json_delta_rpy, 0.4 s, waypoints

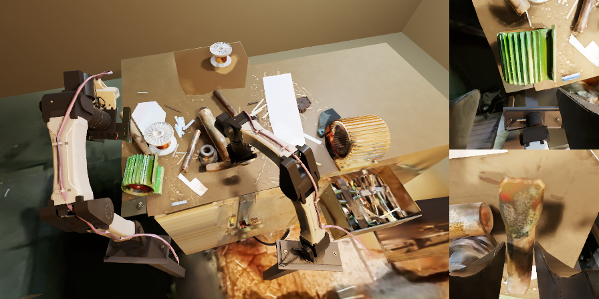R 326 -33 243, 13 -17 -98, -95 -32 -7, 32. L 275 358 455, 45 0 -89, 1 -100 1, 87. Camera -149 -11 1064, 54 2 -84, 4 -100 0

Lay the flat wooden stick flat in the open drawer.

{"right": {"position": {"x": -49.2, "y": -153.0, "z": -3.6}, "rotation": {"roll": -1.3, "pitch": 3.4, "yaw": 0.0}, "grip": 0.00}, "left": {"position": {"x": 0.1, "y": 0.0, "z": 0.2}, "rotation": {"roll": 0.0, "pitch": -0.1, "yaw": 0.0}}}
